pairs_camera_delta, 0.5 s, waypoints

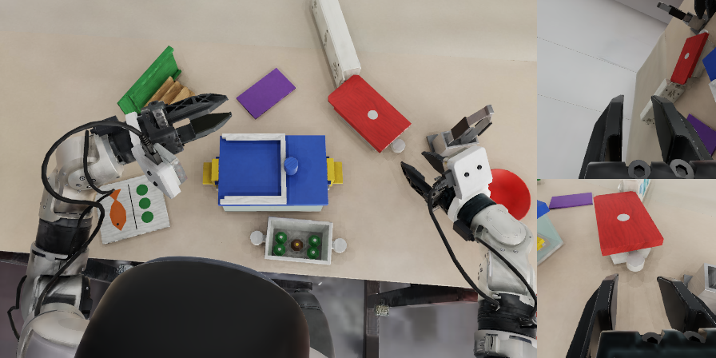R 228 -26 675, -45 -59 67, 86 -48 16, 35. L -59 -87 546, 92 -37 12, 12 58 80, 23. Camera 682, 0 -30 -95

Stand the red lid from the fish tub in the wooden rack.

R: position x=+0 y=+0 z=+0 grip=+1 | L: position x=+49 y=+22 z=+20 rotation rx=+18.6 ry=-0.9 rz=+14.3 grip=+1
